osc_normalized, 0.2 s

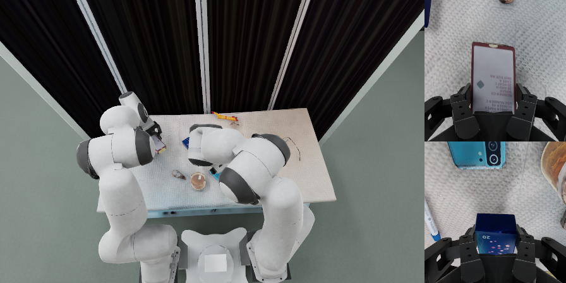R 448 33 73, 39 31 -87, -62 79 0, 46. L 559 303 79, -24 -21 -95, -66 75 0, 58. Camera -97 -4 1168, 51 -2 -86, -5 -100 -1

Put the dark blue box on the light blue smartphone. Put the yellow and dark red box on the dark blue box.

[0.000, -0.002, -0.002, 0.000, 0.000, 0.000, 0.28, 0.001, -0.001, -0.003, 0.000, 0.000, 0.000, 0.02]
